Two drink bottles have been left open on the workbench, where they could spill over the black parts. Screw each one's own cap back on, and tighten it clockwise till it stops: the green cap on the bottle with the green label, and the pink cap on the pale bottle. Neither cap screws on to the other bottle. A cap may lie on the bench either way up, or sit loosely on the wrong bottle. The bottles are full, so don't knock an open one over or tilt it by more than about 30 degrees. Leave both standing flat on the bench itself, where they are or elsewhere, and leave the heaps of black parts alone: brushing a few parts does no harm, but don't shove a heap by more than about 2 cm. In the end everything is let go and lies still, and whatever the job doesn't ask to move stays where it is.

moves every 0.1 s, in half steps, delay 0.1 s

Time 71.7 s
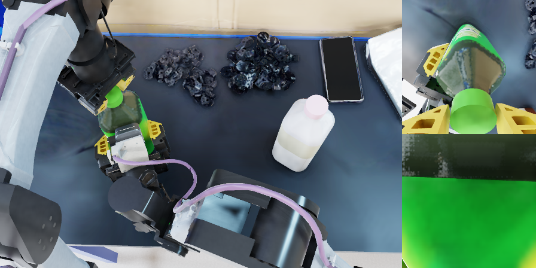C568 R457684327468515594595498532076 L458652328500600500572500569034

L500552506480606499490
L500552506482608499490
L500552506482608499490
L500552506482608499490
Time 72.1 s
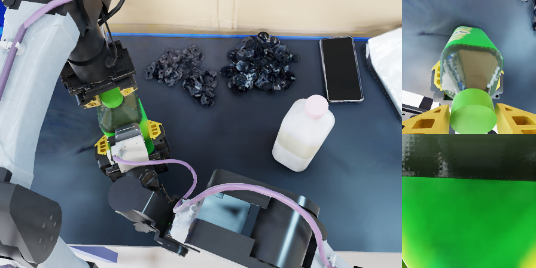C568 R457684327468515594595498532076 L458652328501600499596500528034

L498552506482610499490
L498552506482612499490
L500500500500500500490
L500500500500500500490
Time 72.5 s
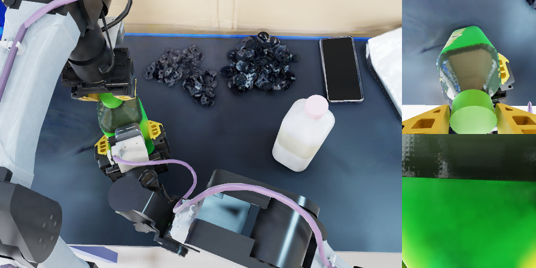C568 R458684327469515594595498532076 L458652328501600499600499501034

L500502500500492500490
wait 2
L500502500500514500490
L500502500500530500490
L500502500500544500490
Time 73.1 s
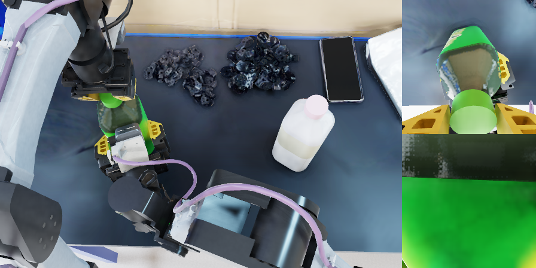C568 R458684327468515594595498532076 L458652328501600499600499501033

L500502500500556500490
L500502500500572500490
L500500500500500500490
L500500500500500500490
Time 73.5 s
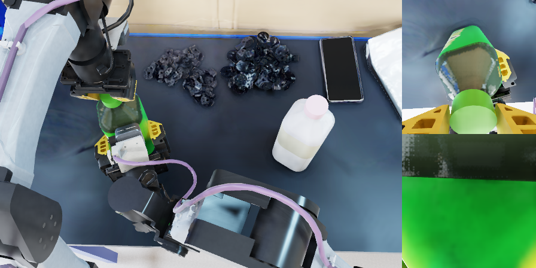C568 R458684327469515594595498532076 L458652328501600499600499492033

hold
hold
R500500500500500498518 L500500500500498500526
R500500500500500498518 L500500500500498500526
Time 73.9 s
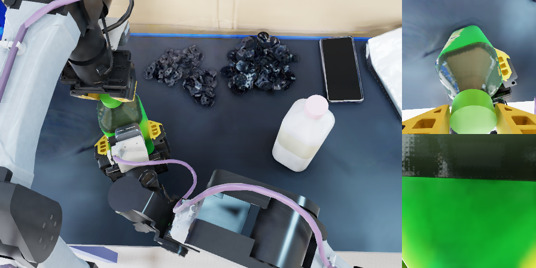C568 R457684327468515594595499532082 L458652328501600499600499493041

R500500500500502498511 L500500500500498500516
hold
hold
hold
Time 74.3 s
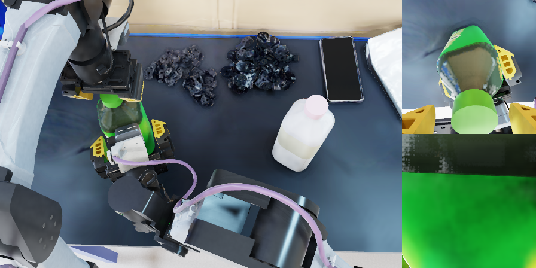C568 R457684327468516593594498533093 L458652328501600499600499494058

R507494485 L502486500508500497500
R512490469 L502470500516500497500
R521488452 L500454494524500496500
R526484440 L499450492528502494500
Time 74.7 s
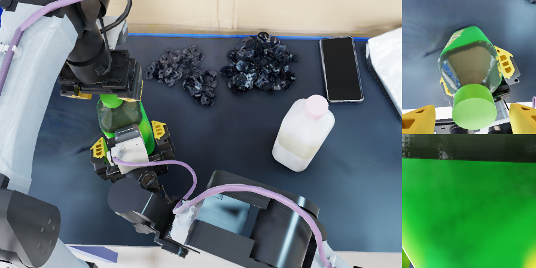C568 R458685325468517593594497533093 L458650327501600503600499494058

R528476444 L500456494526502496500
R527472456502506506500 L502472496520502497500
R528476466502506504500 L500486498514502497500
R526482472502506502500 L502494500510502499500
